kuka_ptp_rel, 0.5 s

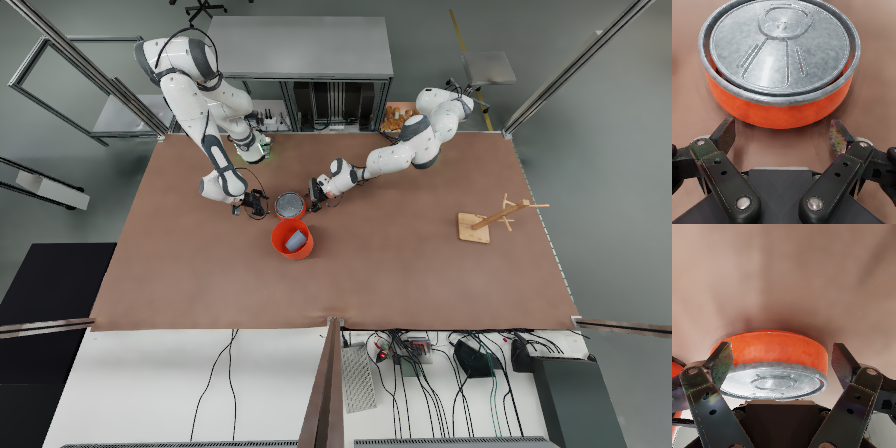R joints 15 13 -7 -147 62 139 33, 379 -374 47, -14 54 -83, -98 -20 3, 83. L joints -20 71 -54 -102 -27 203 82, 355 -166 21, 11 -75 -65, -98 -18 4, 84. Camera 856 24 1067, -34 -1 -94, 0 100 -1

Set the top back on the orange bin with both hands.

R: PTP_REL {A1 -0.20, A2 1.07, A3 2.49, A4 0.43, A5 1.75, A6 1.56, A7 -0.01}
R: GRIP(83.6)
L: PTP_REL {A1 -0.07, A2 -0.02, A3 0.08, A4 0.04, A5 0.13, A6 -0.03, A7 -0.19}
